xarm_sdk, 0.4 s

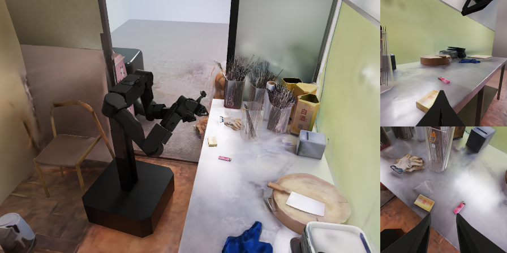R 643 -45 311, 58 51 -63, 71 -70 10, 35. L 522 142 126, 78 -58 22, -60 -80 0, 0. Base. Camera 1008 -1466 1214, -26 78 -56, 95 31 0
right.set_servo_cartesian([642.6, -45.4, 310.6, 171.1, -50.1, 52.4])
right.set_gripper_position(297)
left.set_servo_cartesian([521.8, 141.7, 126.0, 0.6, -77.0, 142.7])
left.set_gripper_position(0)
base.move(0.0, 0.0, 0.0)

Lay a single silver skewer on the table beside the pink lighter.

right.set_gripper_position(293)
base.move(16.4, 5.3, 1.4)
